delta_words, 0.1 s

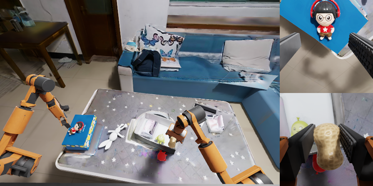R 194 760 370, 10 96 25, 84 5 -53, 35. L -437 674 432, 2 100 2, 57 0 -82, 71. Base. Camera 879, -1 71 71, 100 1 0

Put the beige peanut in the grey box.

R right 4 down 12 away 43 tipnear 2 ccw 5 tipright 2 close 7 L open 1 B500500500
